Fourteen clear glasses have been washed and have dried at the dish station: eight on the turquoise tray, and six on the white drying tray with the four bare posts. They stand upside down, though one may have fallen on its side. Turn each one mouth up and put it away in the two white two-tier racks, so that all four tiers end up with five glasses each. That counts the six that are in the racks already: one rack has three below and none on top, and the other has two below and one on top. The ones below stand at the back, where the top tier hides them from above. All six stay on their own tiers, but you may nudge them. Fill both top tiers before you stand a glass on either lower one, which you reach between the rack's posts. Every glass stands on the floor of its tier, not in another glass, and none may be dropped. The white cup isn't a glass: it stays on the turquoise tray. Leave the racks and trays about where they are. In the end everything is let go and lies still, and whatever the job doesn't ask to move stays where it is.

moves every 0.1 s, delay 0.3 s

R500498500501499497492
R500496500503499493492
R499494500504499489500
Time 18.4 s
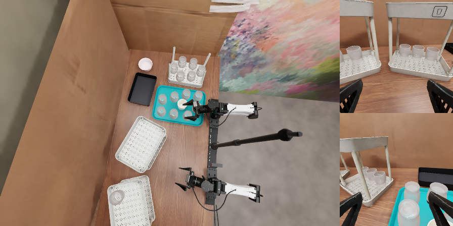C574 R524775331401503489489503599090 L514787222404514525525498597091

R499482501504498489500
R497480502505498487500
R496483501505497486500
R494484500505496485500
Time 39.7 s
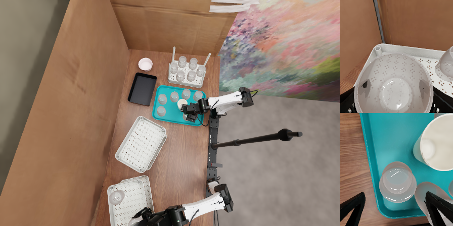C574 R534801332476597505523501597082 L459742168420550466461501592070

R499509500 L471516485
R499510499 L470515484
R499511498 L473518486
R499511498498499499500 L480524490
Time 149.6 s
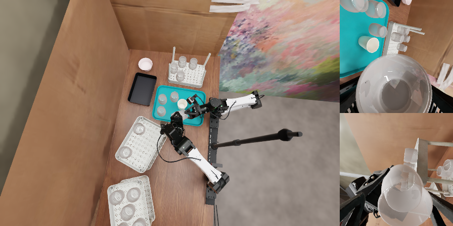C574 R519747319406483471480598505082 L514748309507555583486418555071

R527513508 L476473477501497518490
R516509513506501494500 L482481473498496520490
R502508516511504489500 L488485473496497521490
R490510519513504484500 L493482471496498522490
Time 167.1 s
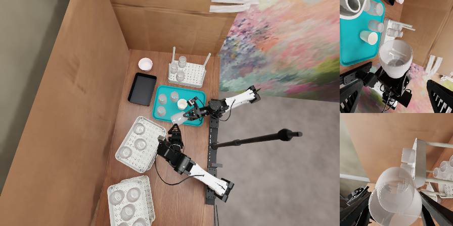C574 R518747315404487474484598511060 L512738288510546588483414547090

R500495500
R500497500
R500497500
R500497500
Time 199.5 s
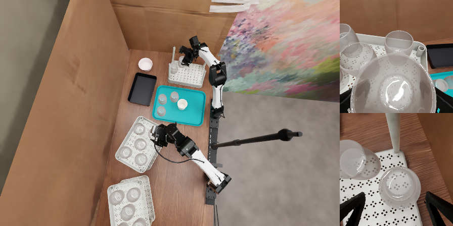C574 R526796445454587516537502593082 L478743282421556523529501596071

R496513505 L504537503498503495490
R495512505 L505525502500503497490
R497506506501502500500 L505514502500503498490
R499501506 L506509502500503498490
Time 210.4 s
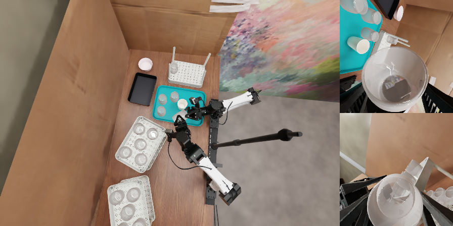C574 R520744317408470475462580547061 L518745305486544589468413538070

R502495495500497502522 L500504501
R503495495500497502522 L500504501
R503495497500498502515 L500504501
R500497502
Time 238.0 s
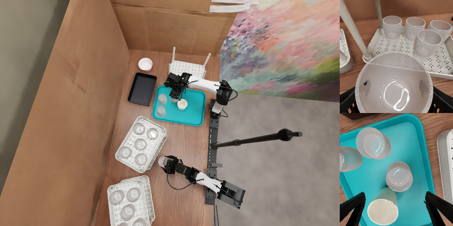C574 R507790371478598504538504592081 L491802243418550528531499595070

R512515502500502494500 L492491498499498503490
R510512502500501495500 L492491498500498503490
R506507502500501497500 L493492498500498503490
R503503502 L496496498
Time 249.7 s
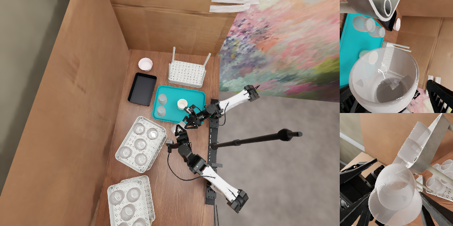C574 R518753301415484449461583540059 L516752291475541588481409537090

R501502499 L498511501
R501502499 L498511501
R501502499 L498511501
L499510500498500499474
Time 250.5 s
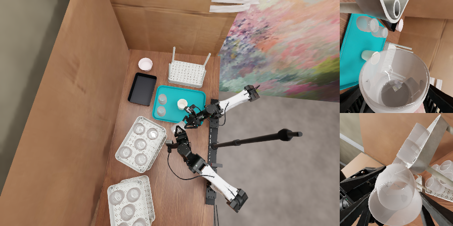C574 R518753302415484450461583541059 L516754291475543587478410538070

R501499499500499500524 L499503500
R501499499500499500524 L500503500
R500499500500500500516 L500502500
R498500502 L502496499
R498499503 L502495499
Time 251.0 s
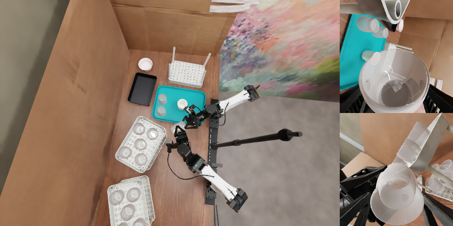C574 R518753301415485449460582540073 L515755291475544586477411539070

R498499503 L502495499
R503502506 L495494494501502501490
R508506509501501499500 L489493488
R514507513 L495501478497501504490
R518508513 L501509471493498508490
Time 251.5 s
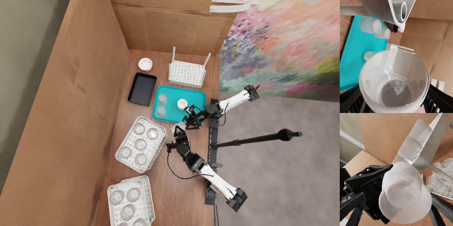C574 R519753301416485448460582540082 L515756291475545586477411540070

R517507510 L507511471492498510490
R509503510504501498500 L504512467492496514490
R500500512510502496500 L496513464491495517490
R498493510509502498500 L493511470493496514490
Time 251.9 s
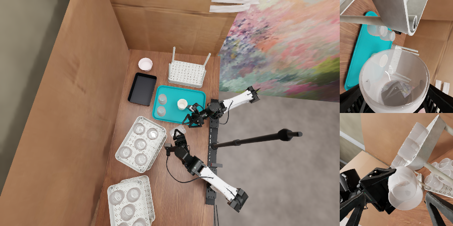C574 R525752305416483449459582540082 L516761284474550583480413546070

R493486507510500498500 L488511471492496515490
R485500506512500492500 L485514468492496517490
R484506505511500491500 L487511472493496515490
R484506507512499491500 L486512471492496514490
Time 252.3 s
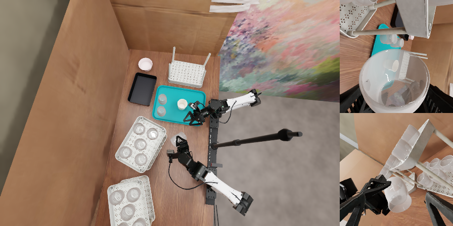C574 R525754308414493450466581548082 L515766276465552578488415552070

R483504510512500491500 L484512470491496515490
R483501510511500492500 L485512471492496514490
R482503512512499492500 L485514469491496514490
R481503515512499491500 L484514467490496514490
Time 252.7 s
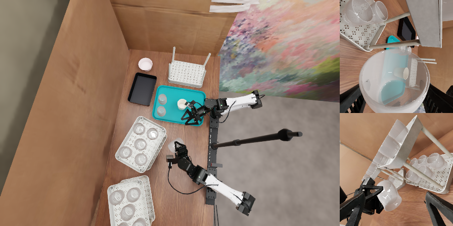C574 R520758311413512452478579558082 L511772267456553572497419558070

R481502515511499493500 L485512469490497513490
R481503516511498492500 L485513467489497513490
R480507519512498490500 L485513466489497514490
R481503519511498493500 L487512468490497513490
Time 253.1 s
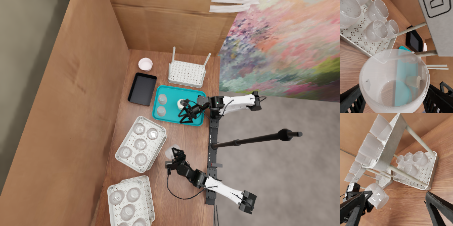C574 R513762315416530455491574567082 L506779257446554564503425566070

R481503521511497493500 L488514468489497511490
R481505524511497492500 L488515466488497511490
R480505523511497492500 L488514467489497510490
R481507527512498492500 L489516466488497510490
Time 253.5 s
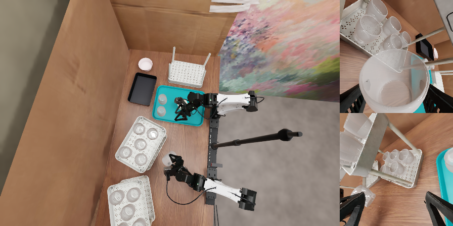C574 R507767321422548459502567574082 L502785247437554556508433574070

R481509531514499491500 L490519465487497509490
R482508531514499492500 L492519468488498507490
R481510535516499491500 L494519467487499507490
R481512540517498489500 L494517465487499509490
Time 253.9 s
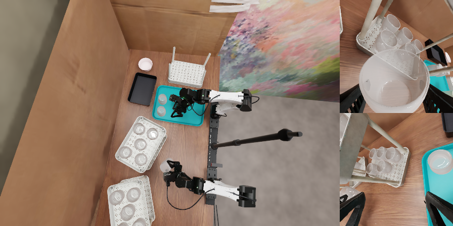C574 R502770329431562463510559580082 L498790236429552547511442581070

R483510535515498491500 L496513472489500508490
R485511537515497490500 L498514472488501507490
R486512539516497488500 L498513469487501509490
R487509534514498491500 L499510475490501507490
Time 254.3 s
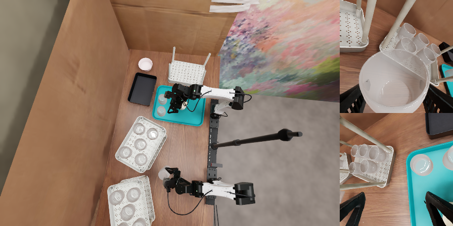C574 R497775338441575471516546587082 L495796224422551536511455588070

R488512536515497489500 L501511474488501506490
R489513540515496486500 L501511471486500508490
R489510535513497490500 L500508476489500506490
R490515536514497489500 L500507474488499506490
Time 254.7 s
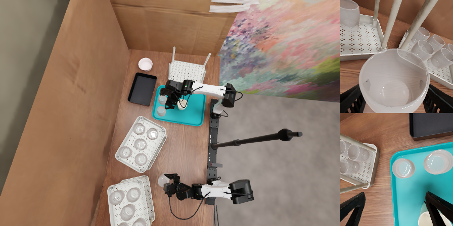C574 R493778347453585478518533593082 L494800214417548528512467594070

R493515536514497486500 L497502471486499508490
R492513531512498489500 L497501476488499506490
R493518530511498489500 L495501480489499504490
R495517527510498490500 L493499482491500505490
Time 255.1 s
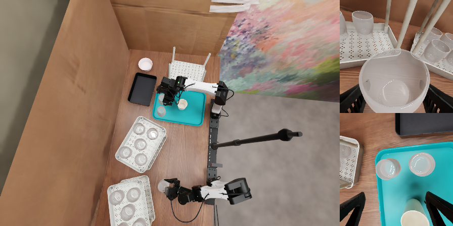C574 R490782355466593486518521596082 L493802204412543518511481598070

R493517527510499491500 L491497479491498505490
R496517524509499491500 L492497482492499504490
R498512519507500493500 L493495488494500504490
R498511514505500496500 L490492491496500504490
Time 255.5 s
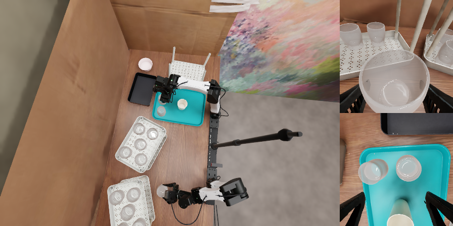C574 R487787361477597494516510598082 L491802197409539511509494599070

R498511511503501498500 L488491494498500503490
R497512509502501498500 L486490494
R498515508501501497500 L483487494500499503490
R499517508501501497500 L482485493499499504490
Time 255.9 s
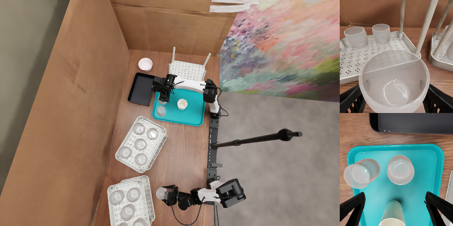C574 R486790365482598498515504599082 L490803194408539509509499600070

R498517508501501498500 L483487494500499504490
R500516507501502497500 L484487495500499504490
R504517506501502496500 L487487497500500503490
R505516505501502495500 L489487497500500503490
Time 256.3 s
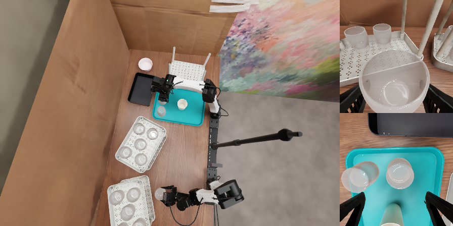C574 R484791365481598499514504599082 L488803193408539508508499600070

R506515505501502495500 L490488497500500503490
R506515505500502495500 L491489498
R506515504500501495500 L491489498
R506513504500501496500 L491489498
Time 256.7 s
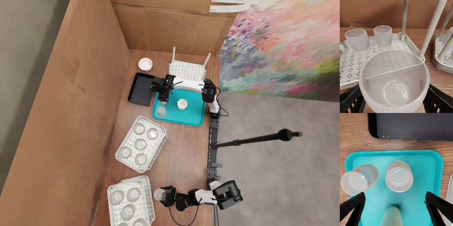C574 R483792366479598500514503599082 L486802193408538508508500600070

R504507503 L493492498
R501502502 L497496499
L499500500
hold
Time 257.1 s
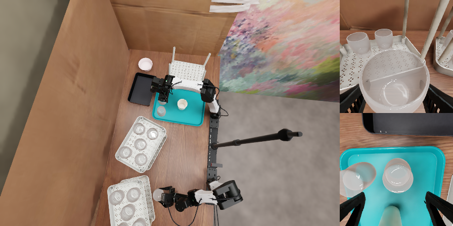C574 R484795366483599500515503599082 L485800192407537508508501600070

hold
hold
hold
R499506500 L492497503
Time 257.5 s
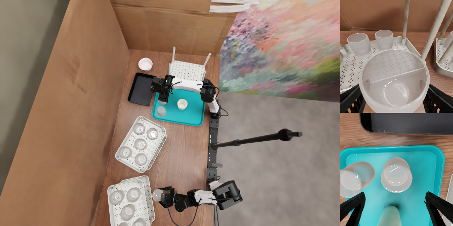C574 R485795367484599500515502599082 L484800192407537507508500600070

R498513500500500499500 L484495505501501499490
R500517499 L472495504500501500490
R500517498 L464497502
R501511498 L469500501
R500509497 L470507500
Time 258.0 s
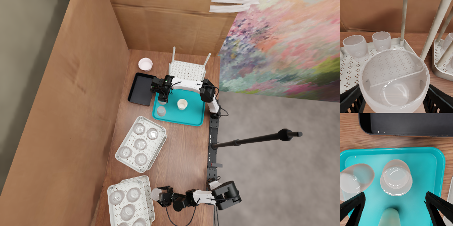C574 R484798367483599500515502599082 L480799193407537510510499599070

R499510497 L468512499499498502490
R499509497 L472515498
R500510496 L473519499
R499511496 L470519500
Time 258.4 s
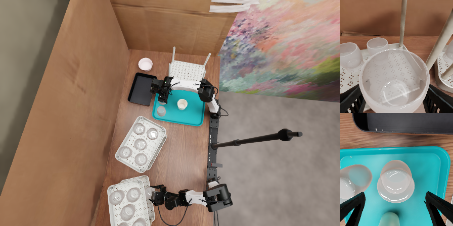C574 R484802367484599500515502599082 L469799195407536511512499599070

R499510496 L472516500
R499512496 L471514500
R499513496 L469512500500497499490
R499513497 L472502501
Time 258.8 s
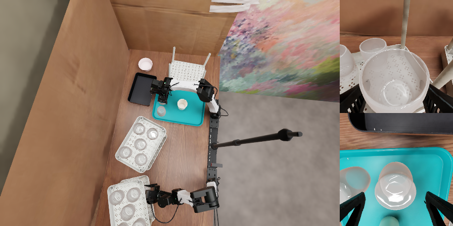C574 R483805367484599500515502599082 L458806196407536512512499599070

R499513497 L480495501
R499507498500500500500 L491494499
R500502498 L496496497
R500499498500500500485 L500500496
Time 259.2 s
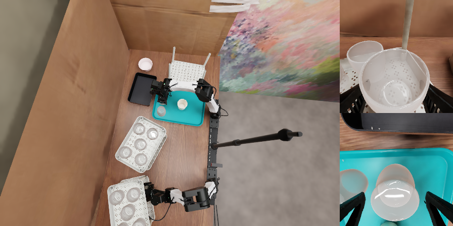C574 R482809368484599500516502599082 L449809198408536511512499599070

R500499498500500501485 L501501496
R500499498500500501493 L501500497
R500499497 L501500497
R500497497 L501500497
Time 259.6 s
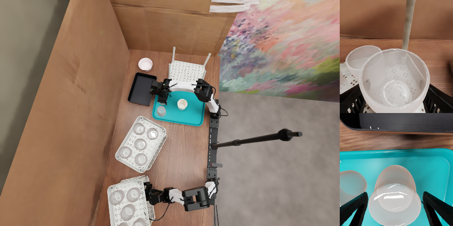C574 R482810368484599500516502599071 L447808198407536511511499599070

R500497498 L501500498
R500497498500500500474 L504511499
R500497498500500500474 L507522501500500498490
R499496499500500501482 L509532501500501497490
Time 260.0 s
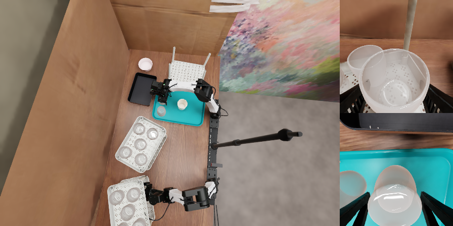C574 R482810368484599500516502599067 L447808198407537510510499599070

R499497499500500501482 L512541502501501494490
R500497499500500501482 L510537502500501495490
R500497500 L507530501500501497490
R500497500 L504517501
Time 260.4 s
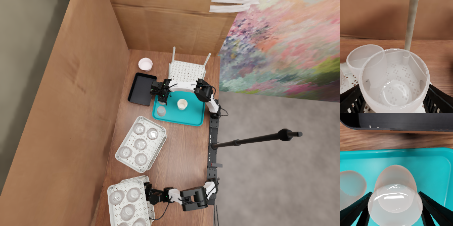C574 R482811368484599500516502599060 L446811197407535509510500600070

R500497500 L502509501500501499490
R500497500 L502505501500501500514
R500497500 L502506501500501500510
R499497499 L503506501500501499507
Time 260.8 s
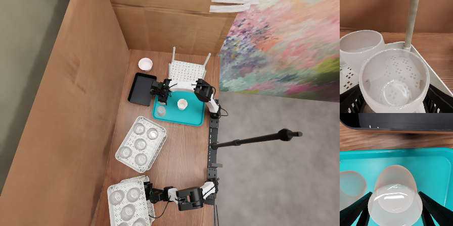C574 R482811368484599500516502599060 L447817197407536509510500600070

R499497499 L504511501
R499497500 L504511501
R499497500 L505511501
R496482501501500502490 L512504498500501498500
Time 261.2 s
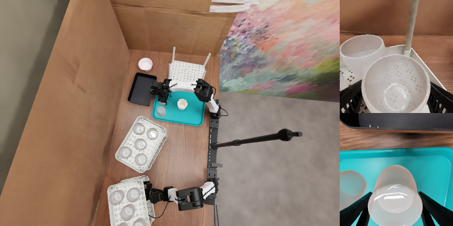C574 R483811368484599500516502599060 L446815197406534509510500600081

R494468502501500504490 L520498495500502499500
R490462503502500506490 L523496496
R486450505501500509490 L529486495
R488444505499501510490 L532478495499502501500
R490448504498501510490 L532479497
R500456502495504514490 L534478501506501497510
